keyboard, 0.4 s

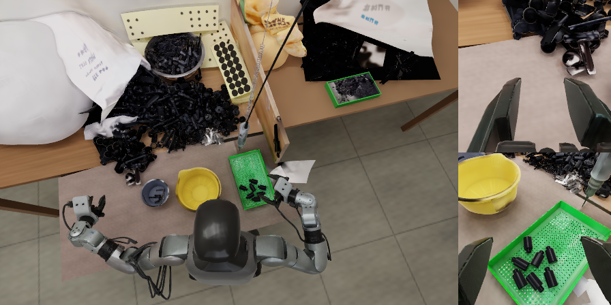R 151 943 202, -78 45 43, 50 3 87, 80. L -484 964 158, -6 57 82, 100 0 8, 39. Camera 1108, 1 94 34, 100 -1 0

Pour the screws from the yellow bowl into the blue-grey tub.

R> d11 r1 s4 i1
